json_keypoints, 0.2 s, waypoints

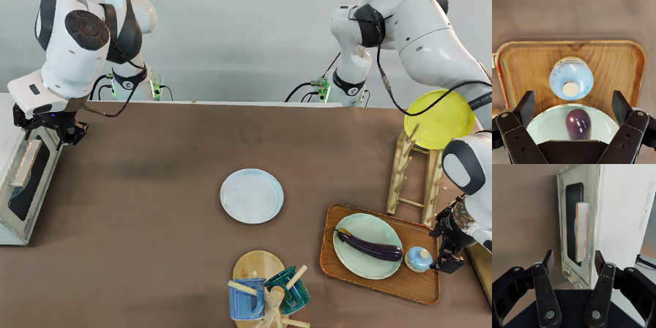R 528 -462 254, 0 -53 -85, 0 -85 53, 60. L 719 463 85, 0 -1 -100, 95 -30 1, 83. Camera 1045 -51 890, -59 6 -81, 2 100 6
{"right": {"points": [528.1, -398.6, 355.6, 528.4, -428.2, 232.7, 528.5, -495.9, 274.9]}, "left": {"points": [718.6, 464.7, 205.1, 767.9, 447.8, 85.4, 669.6, 478.4, 84.8]}}

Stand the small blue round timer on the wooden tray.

{"right": {"points": [528.0, -398.6, 355.6, 528.4, -428.3, 232.7, 528.4, -495.9, 274.8]}, "left": {"points": [672.6, 460.2, 268.1, 721.4, 445.7, 147.7, 622.3, 475.4, 148.4]}}
